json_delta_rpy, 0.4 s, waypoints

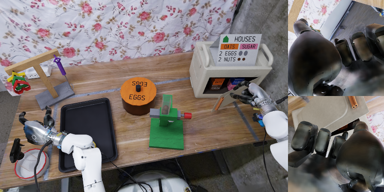R 508 -398 218, 64 46 -61, -63 78 -7, 24, tips 2 -154 238, 3 -186 239, 9 -149 145, 31 -153 139, 49 -153 126. L 551 492 198, 94 20 -27, -21 98 0, 81, tips -42 127 229, -44 223 226, -17 158 128, 3 162 122, 21 171 111. Camera 48 100 885, 60 -10 -80, -16 -99 0

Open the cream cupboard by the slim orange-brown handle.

{"right": {"position": {"x": 55.2, "y": 20.9, "z": 7.9}, "rotation": {"roll": -14.1, "pitch": 16.5, "yaw": 8.9}, "grip": 0.28, "thumb": {"thumb_x": 0.2, "thumb_y": -0.5, "thumb_z": -0.2}, "index": {"index_x": 0.1, "index_y": 0.5, "index_z": -0.2}}, "left": {"position": {"x": -0.1, "y": 0.0, "z": -0.3}, "grip": 0.88, "thumb": {"thumb_x": 0.1, "thumb_y": 0.2, "thumb_z": 0.0}, "index": {"index_x": 0.2, "index_y": -0.4, "index_z": 0.0}}}
